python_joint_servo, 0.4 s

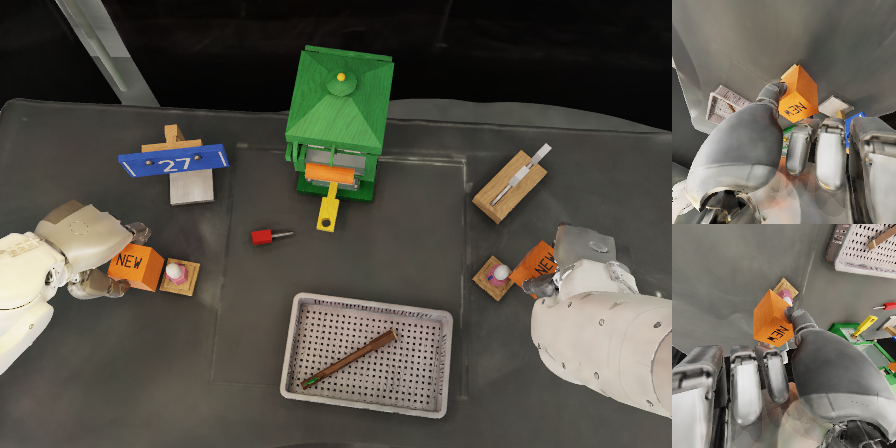R joints 141 -6 -93 116 -3 -34 -19, 434 -274 129, 0 0 -100, -75 67 0, 46, tips -52 -67 200, -51 -125 201, -25 -77 96, -5 -80 91, 13 -87 82. L joints 101 -74 -29 102 -104 12 2, 437 305 128, -1 0 -100, 98 -20 -1, 46, tips -49 68 198, -49 126 198, -25 77 98, -4 79 93, 14 85 83. Camera 237 13 950, 30 0 -95, 1 -100 0
right.servo_j([2.458, -0.112, -1.626, 2.019, -0.049, -0.597, -0.331])
right.gripper.move(0.046)
right.move_thumb(-0.052, -0.067, 0.200)
right.move_index(-0.051, -0.125, 0.201)
right.move_middle(-0.025, -0.077, 0.096)
right.move_ring(-0.005, -0.080, 0.091)
right.move_little(0.013, -0.087, 0.082)
left.servo_j([1.761, -1.294, -0.503, 1.778, -1.816, 0.204, 0.037])
left.gripper.move(0.046)
left.move_thumb(-0.049, 0.068, 0.198)
left.move_index(-0.049, 0.126, 0.198)
left.move_middle(-0.025, 0.077, 0.098)
left.move_ring(-0.004, 0.079, 0.093)
left.move_little(0.014, 0.085, 0.083)

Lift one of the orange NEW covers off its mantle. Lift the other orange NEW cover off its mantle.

right.servo_j([2.474, -0.174, -1.680, 2.037, -0.114, -0.607, -0.308])
right.gripper.move(0.033)
right.move_index(-0.051, -0.126, 0.201)
left.servo_j([1.768, -1.349, -0.512, 1.759, -1.854, 0.188, 0.103])
left.gripper.move(0.033)
